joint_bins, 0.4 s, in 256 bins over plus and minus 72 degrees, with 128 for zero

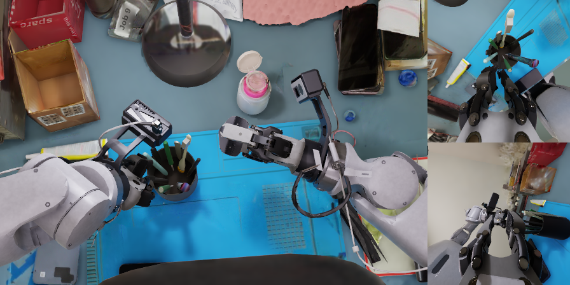R joints -61 -43 35 -93 40 -28 29, 391 -24 219, 33 93 12, 18 6 -98, 27. L joints 28 -38 -9 -121 20 27 -56, 339 105 135, 25 -30 -92, -63 -77 8, 5. Camera 189 1 1022, 23 -1 -97, -4 -100 0

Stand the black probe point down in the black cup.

128 128 128 128 128 128 128 58 126 139 117 120 113 125 128 0
